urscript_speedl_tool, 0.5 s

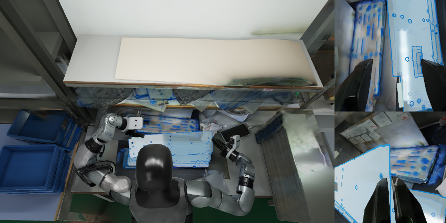R 242 920 357, -67 19 72, 63 65 42, 3. L -95 824 368, 68 72 10, -7 21 -98, 48. Camera 1084, 1 87 49, 100 -2 0

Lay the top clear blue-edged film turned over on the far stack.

speedl(in_tool([0.028, -0.053, 0.002, 0.13, 0.17, -0.30]), a=5) # right
rq_move(255) # right
speedl(in_tool([0.000, 0.000, 0.000, 0.00, 0.00, 0.00]), a=5) # left
rq_move(106) # left
